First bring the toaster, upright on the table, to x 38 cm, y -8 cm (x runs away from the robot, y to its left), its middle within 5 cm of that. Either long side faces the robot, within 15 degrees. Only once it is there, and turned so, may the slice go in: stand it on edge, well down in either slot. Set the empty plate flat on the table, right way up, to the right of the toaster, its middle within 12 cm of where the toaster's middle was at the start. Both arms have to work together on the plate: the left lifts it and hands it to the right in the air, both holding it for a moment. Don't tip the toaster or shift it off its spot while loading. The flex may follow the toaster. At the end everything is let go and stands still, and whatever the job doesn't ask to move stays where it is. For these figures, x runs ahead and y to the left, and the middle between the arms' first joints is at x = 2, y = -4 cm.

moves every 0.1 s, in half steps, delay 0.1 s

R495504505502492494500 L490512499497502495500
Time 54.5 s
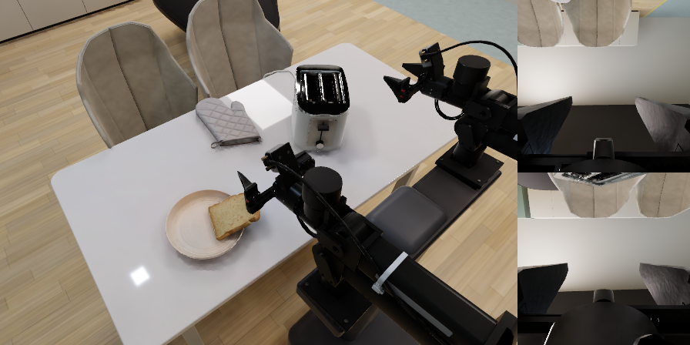C551 R589642452436515575424501435084 L496641368435511575424497435084

R489510511506486487500 L482522499493504490500
R479514515510476480500 L473534501490508483495
R474512518513468477500 L468540502487512480495
R471508521515464475494 L466538503486514482493
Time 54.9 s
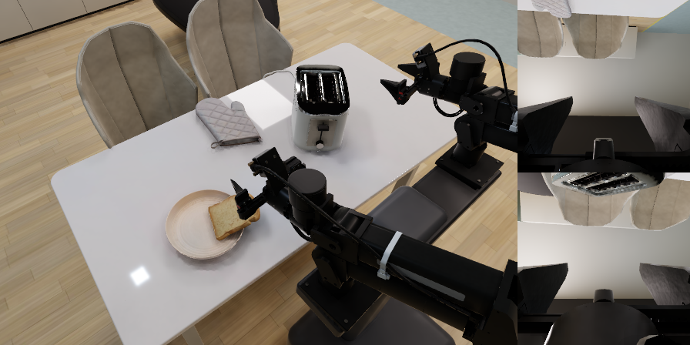C551 R587648455431524568432510427084 L490650366438526574424502435080

R469500522519464476494 L465528505488514484500
R469500522522464475495 L460520508489514487494
R471506523520464474500 L457524505489514487500
R473508524518466474500 L457528505487514486495
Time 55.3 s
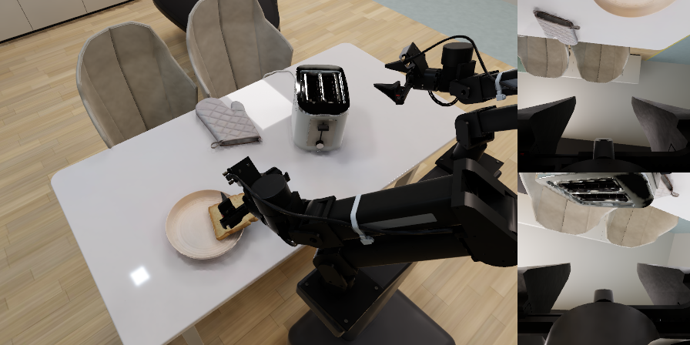C551 R583650459422531555450524417078 L484658366447540574421508439073

R475512524516466473500 L457530505487514486500
R475518522514466471495 L456534502486514484494
R476522520512466470495 L456538500485512481500
R476522520510466472495 L458542501485512479494
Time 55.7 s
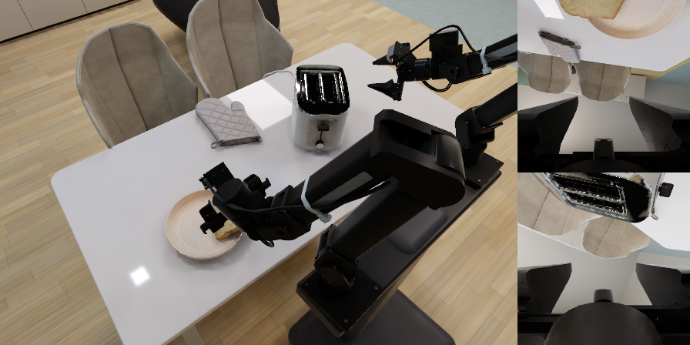C551 R578653464419541542474539412074 L476666365458554573419514443067

R476524518510464472500 L460542501485512479500
R477524516510464472500 L461544499485512479495
R477524516510464472500 L461544499485512479500
R477526516508466471495 L463546498486512477494
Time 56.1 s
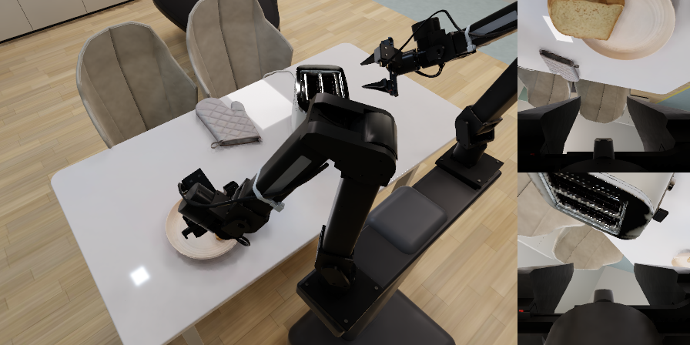C551 R574657468420553528501547412071 L468675365470566569419520446060

R479528517508466471495 L463546498486512477500
R481528517509468469495 L464548496486512475495
R481528517509468469500 L462548496484512475500
R483528518509468469500 L462550494484512475494
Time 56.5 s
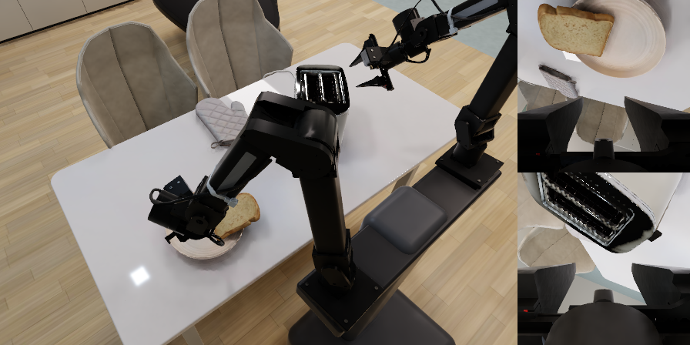C551 R569661473426566515528551419065 L460684365485576564419528448054

R483530518506468471500 L464550494484510475500
R483530518506466471495 L467550493482510474494
R483530516507466469495 L467550493482510474500
R485528517507468469495 L469548493484512475495
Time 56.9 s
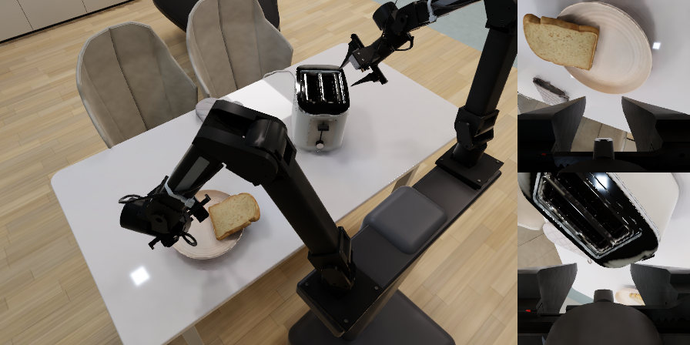C551 R565665478437578506553549431061 L451693364501583556421535449046

R486530515507468469500 L472548494484510475500
R485530517507468469500 L476544495486510475495
R486530515505468468500 L478542496486510475500
R487530515505468468500 L482538497488508478500
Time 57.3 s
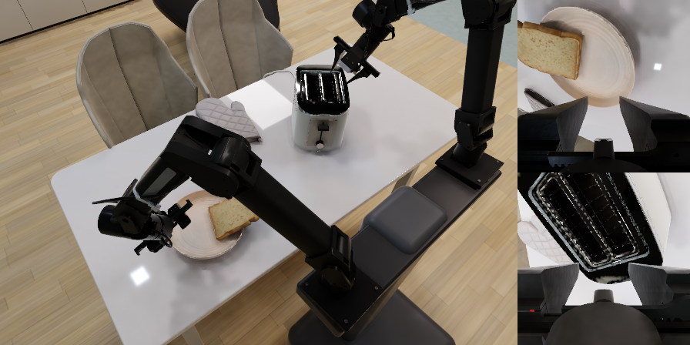C551 R560669482452588501574541448058 L444701363514587547424540449040

R487530515505468468500 L487536496489508478500
R487532515505468468494 L487532496491508481500
R487532515505468468494 L488530497491508481500
R490530514505468468494 L491528495491506481494
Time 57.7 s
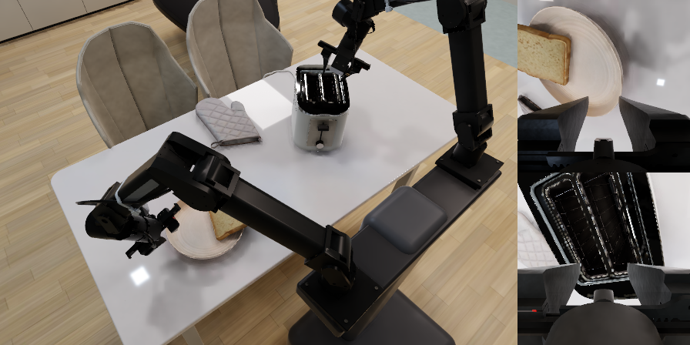C551 R556673487469595499590529467054 L438708363525588540426544450039

R492528512504472470500 L497526497492506483494
R499522504500480479500 L505518497496504486500
R502520501499484481500 L504514499495504488500
R501520502499486483500 L500512500496504491500
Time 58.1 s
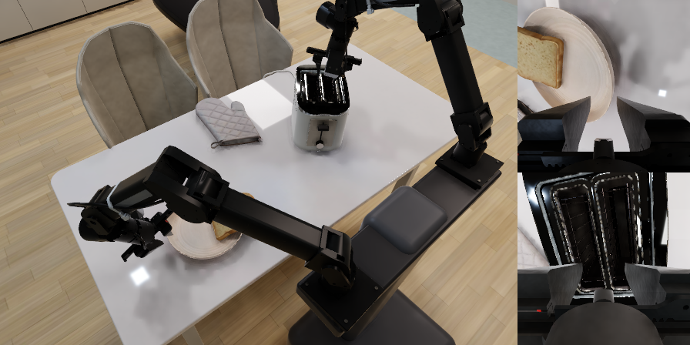C551 R553676491484599501597516484050 L436712362532588536428547449034

R498520501499486483500 L502514499496504491500
R502518499497490487500 L506512500498504491500
R502516499497490487500 L504512499496504491500
R502518501498490485500 L502512501497504489500
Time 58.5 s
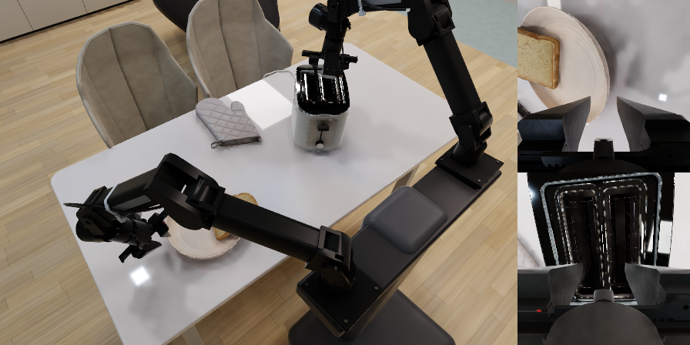C551 R552677493489599502599511492050 L434713362534588534429548449034

R500520500499488483500 L504514499497504489500
R503518497497490487500 L511512499497504489500
R505514495496494491500 L511508499498502491500
R508512494495498495500 L512504501500502494500
